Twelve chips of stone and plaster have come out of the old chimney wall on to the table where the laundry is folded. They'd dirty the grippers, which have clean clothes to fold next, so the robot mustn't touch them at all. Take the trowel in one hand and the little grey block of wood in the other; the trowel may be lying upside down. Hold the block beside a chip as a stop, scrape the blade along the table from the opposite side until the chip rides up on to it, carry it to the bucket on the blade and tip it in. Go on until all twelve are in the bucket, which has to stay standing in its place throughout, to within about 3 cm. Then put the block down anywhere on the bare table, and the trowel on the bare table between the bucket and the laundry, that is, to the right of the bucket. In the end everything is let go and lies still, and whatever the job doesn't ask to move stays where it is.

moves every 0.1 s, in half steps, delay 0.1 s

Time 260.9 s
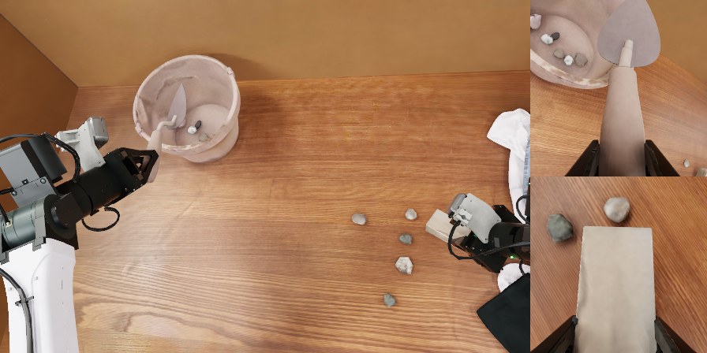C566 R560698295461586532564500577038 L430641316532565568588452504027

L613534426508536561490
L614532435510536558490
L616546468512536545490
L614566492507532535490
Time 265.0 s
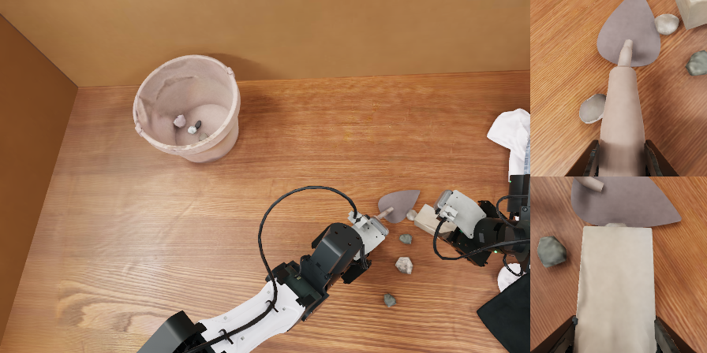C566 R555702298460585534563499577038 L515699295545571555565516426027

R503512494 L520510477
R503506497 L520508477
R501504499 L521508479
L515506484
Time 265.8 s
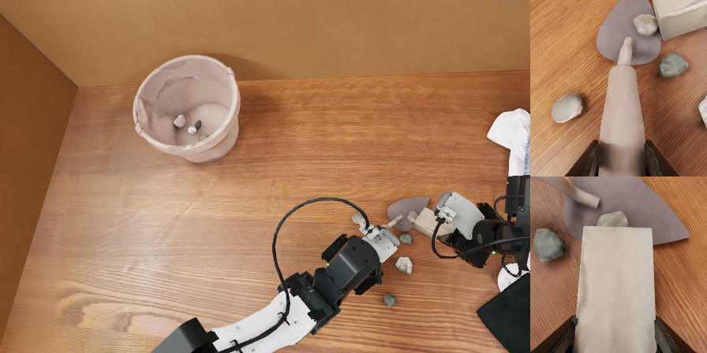C566 R555704297460586532564501577038 L518699291544571555566516427027

R523452488 L487482513483502483490
R531444494508500497490 L482472516479504476490
R534438503514498494490 L479462519477504472490
R530440510518496496490 L478448520483502475490
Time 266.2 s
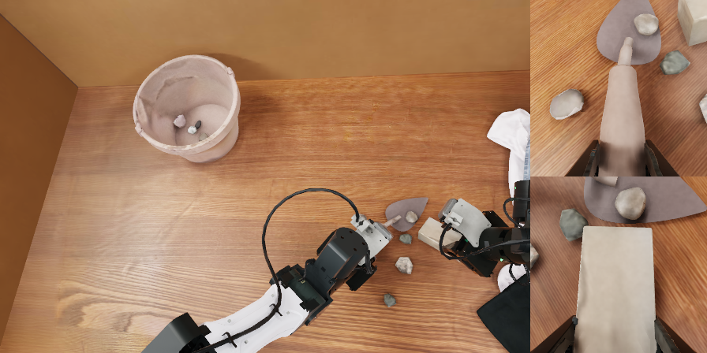C566 R557701291459587526565508576038 L515700293549573547567503426027

R526446514518496496490 L480434520490502479490
R519454518518496496490 L496436516497504483490
R513458521517496497490 L509438517503504483490
R510460521517496497490 L516444515506504486490
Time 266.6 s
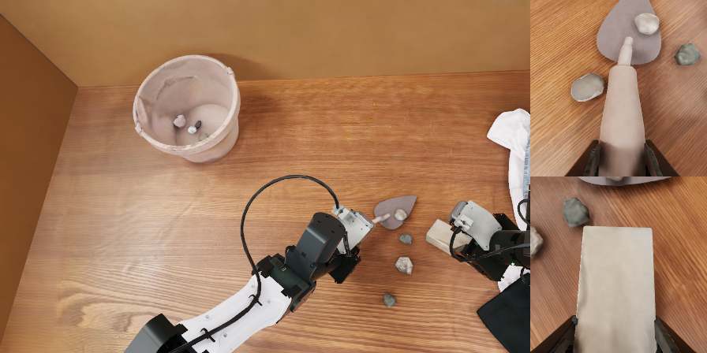C566 R560700290460587527565507576038 L511698293552574542567495426027

R510460521517496497490 L513448515507502487490
R509460523517496497490 L510448518508500489490
R507460521516496498490 L511448520508500489490
R506466520513496498490 L510454518507500490490
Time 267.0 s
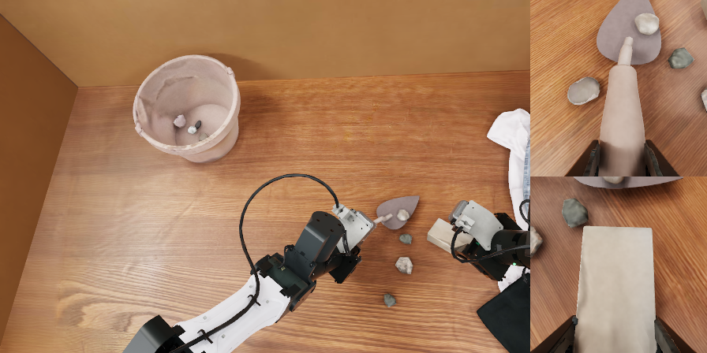C566 R560698291460587529564503576038 L512695294554573542566494425027

R503478514508498500490 L506472511504500493490
R500490506 L501492501
L497504497
L499504499
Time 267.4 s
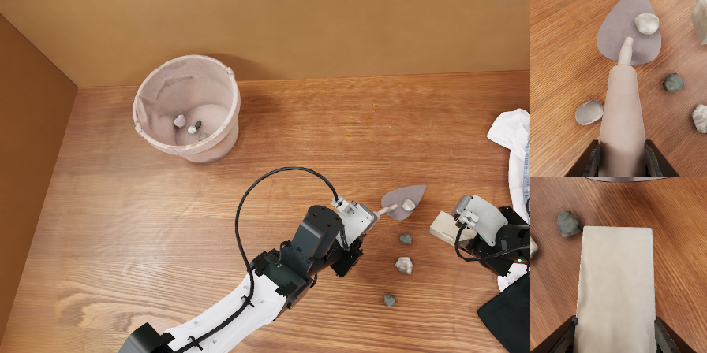C566 R561695293460586532564501577038 L513691296557570544566493425027

L497506497
L499506499
L499506499
L499504499
L499506499
L499504499
L499504499
R482492513500482500490 L453476496499480501490
R463484523501466499490 L409446492497462503490
R449484537504452499490 L378418495500446503490
R435502534499444499490 L370408507504436501490
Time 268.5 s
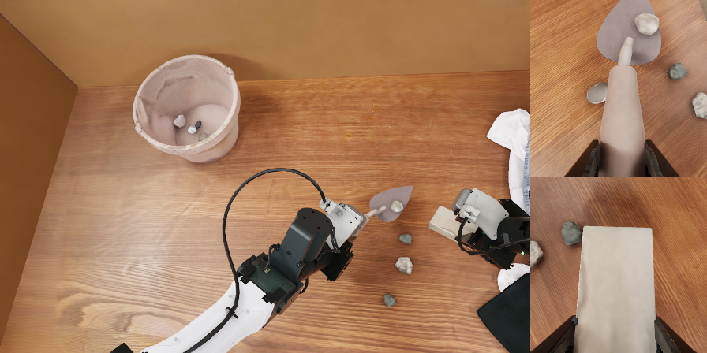C566 R558689297457586529555499584038 L503683293550572548575492434027

R432516532497442500490 L370418510503434503490
R434520533499442499490 L370430510499432504490
R434526533500442500490 L374426519500432503490
R432534532500442500490 L381406532507432501490
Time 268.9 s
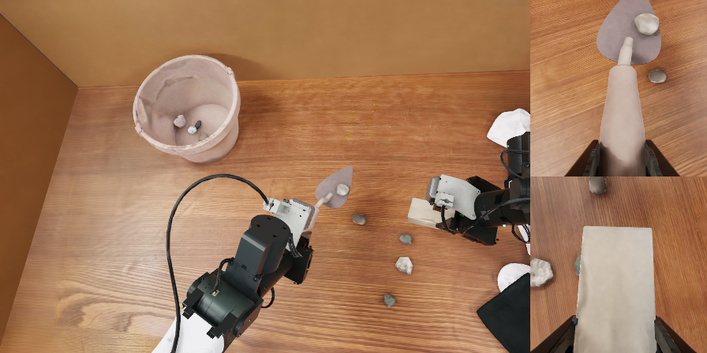C566 R547688303451586514525499597038 L480670293528575560594493466027

R437542527499446501490 L387390543511432500490
R441548523497452500490 L386390545510434501490
R459556513497466500490 L382406555510442501490
R473564504497478500490 L379420560507448501490
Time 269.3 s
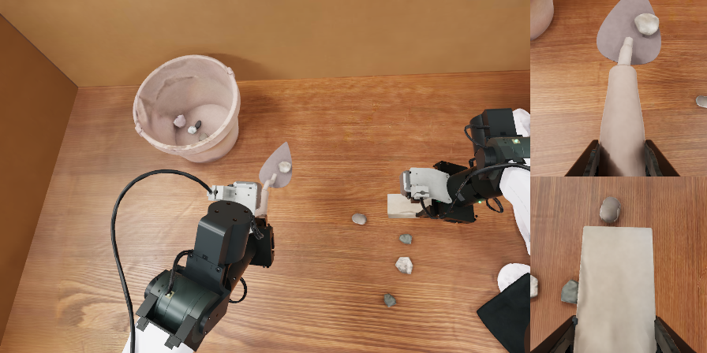C566 R540690308449586505505498600038 L464656298510574567600493493027

R486556494494486500490 L376444572504464501490
R490546493494492500490 L379466580501476501490
R490538490492494500490 L381488587499492501490
R490536490492494500490 L389496590497504500490
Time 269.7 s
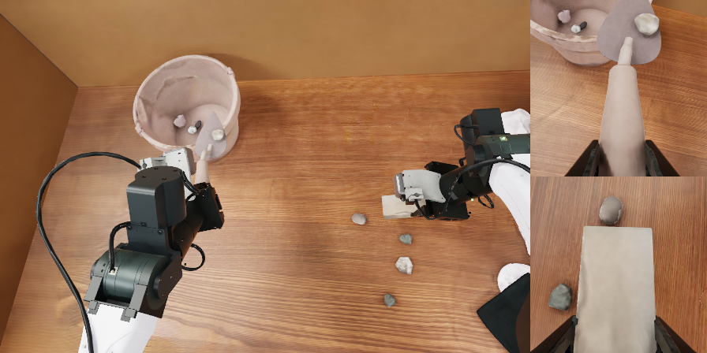C566 R539693309449586504502496600038 L441648310495573569598491517027

R489536489492496500490 L412494584497512477490
R490536490492496500490 L434490576497514455490
R491530489492496500490 L465492558495514419490
R494522492494498500490 L489496548493514395490
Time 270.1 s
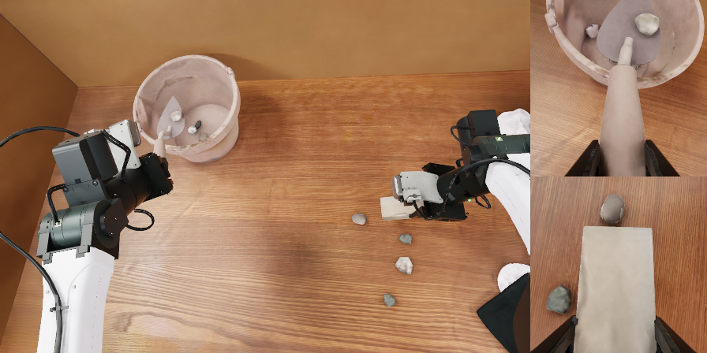C566 R538696308449586501500499600038 L422647321507575566594474520027

R496512493 L505502544492512377490
R499506496 L512500542492508366490
R499504493 L519496535493508378490
R501504493 L521492527495508391490
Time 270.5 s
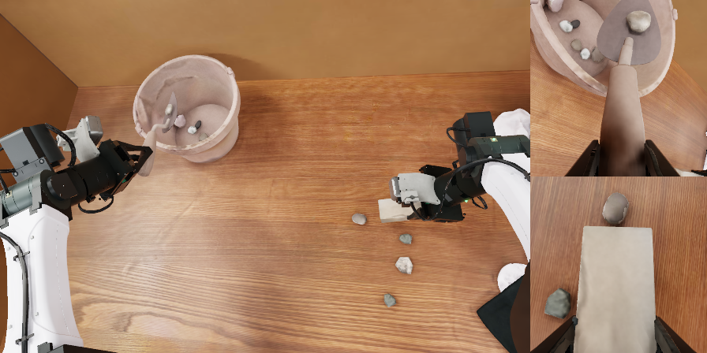C566 R538697308449586500499499600038 L417651328547563562563427526027

R500504494 L526474511504510442490
L524464498510510484490
L521450484519512541490
L517440469526512582490
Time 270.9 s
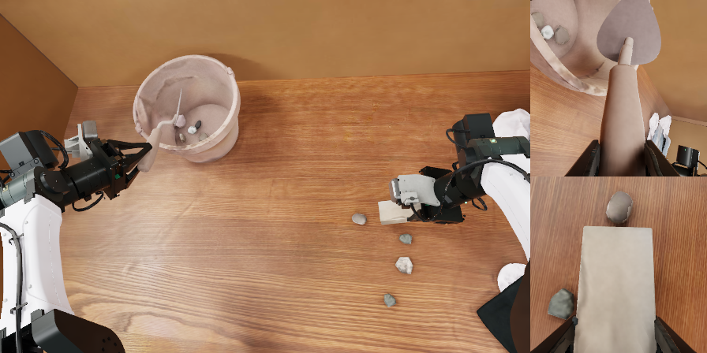C566 R538697307449586499499500600038 L418649327554557562554420526027

L538440447531516597490
L556460429525516597490
L577504410512514582490
L583534405502510572490
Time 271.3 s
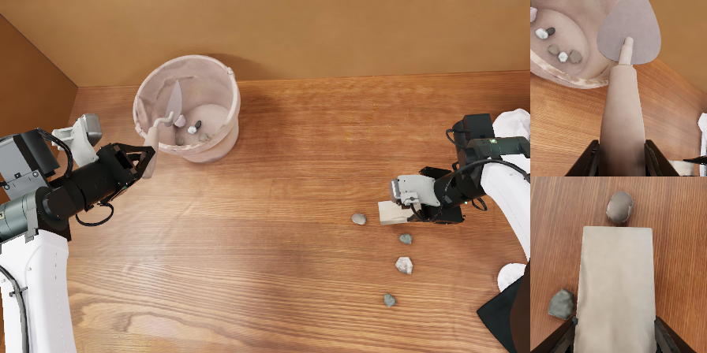C566 R538697307449586499499500600038 L429638317534565568584446509027

L587544403499506564490
L585538405501504562490
L586546421503502557490
L582560440502496549490
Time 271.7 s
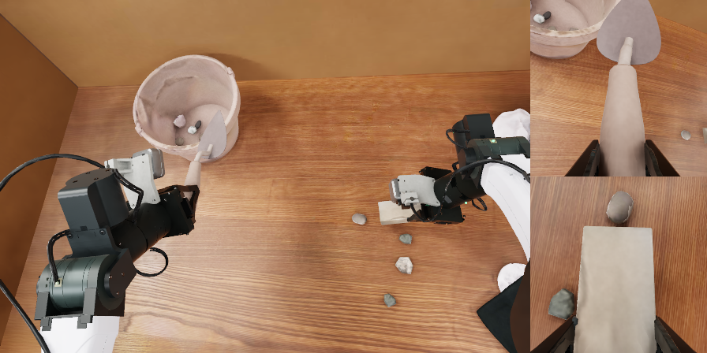C566 R538697307449586499499500600038 L449642299521570568596473498027

L582586468498492542490
L583604487496490535490
L582610496497490534490
L585616496496490533490
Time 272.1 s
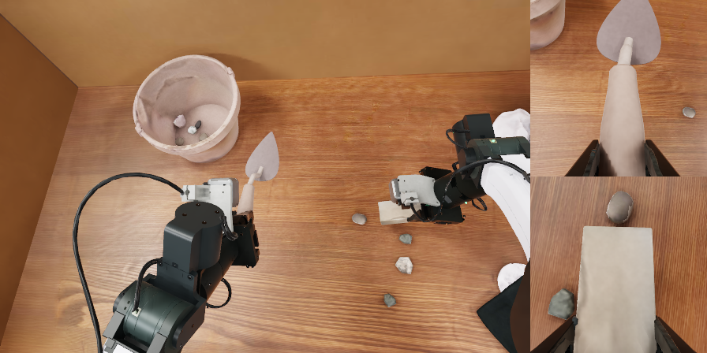C566 R538697307449586499499500600038 L470653294516572568599488490027

L579618482497492534490
L575616472499494533490
L560618453502496533490
L552618442505498532490
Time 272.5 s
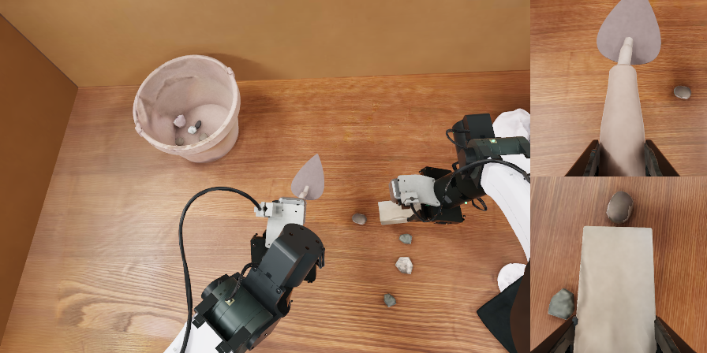C566 R538697307449586500499500600038 L488671289510575565599500484027

L535612439506496531490
L524604447506494528490
L503588466507490521490
L494578477509490517490
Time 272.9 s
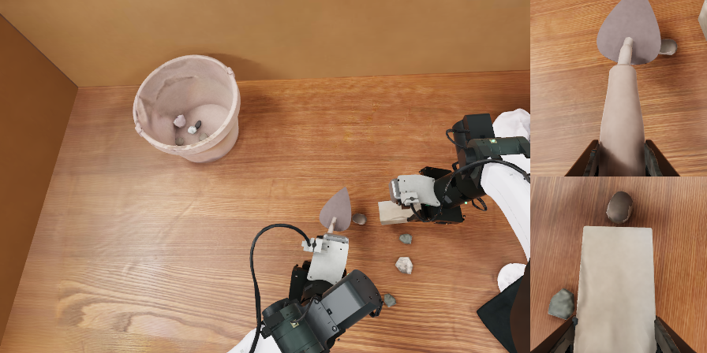C566 R538697307449586500499500600038 L498687279506576564598509480027

L482554490509490514490
L477534495507492513490
L475520500507492513490
L477516500507494513490
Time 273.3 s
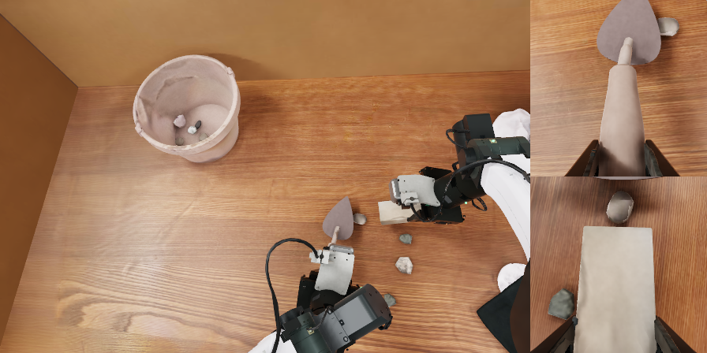C566 R538697307449586500499500600038 L498691278504576565598510483027

L479516499507496513490
L479516499506496514490
L483514500504496513490
L487510502503498508490
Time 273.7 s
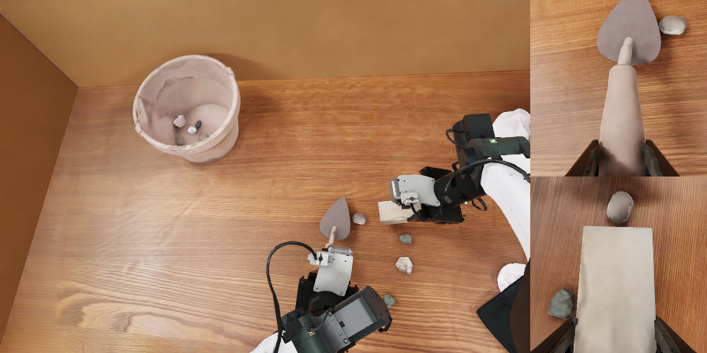C566 R538697307449586500499500600038 L497693278501575566598513484027

L492504500503498506490
L494502500
hold
hold
